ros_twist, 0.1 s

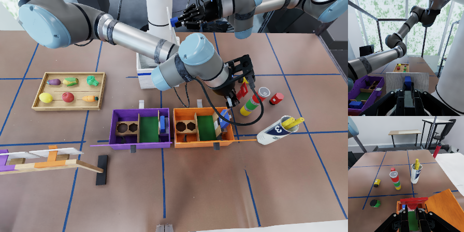R 552 272 285, 2 64 -76, 100 -4 0, 20. L 209 75 353, 2 -94 -34, -100 -2 0, 19. Camera 850 -8 793, -43 7 -90, 7 100 5

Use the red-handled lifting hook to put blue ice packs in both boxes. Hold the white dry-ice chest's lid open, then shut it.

right_twist: {linear: {x: 0.000, y: 0.000, z: 0.000}, angular: {x: 0.00, y: 0.00, z: 0.00}}
right_gripper: {position: 0.001}
left_twist: {linear: {x: 0.000, y: 0.000, z: 0.000}, angular: {x: 0.00, y: 0.00, z: 0.00}}
left_gripper: {position: 0.000}
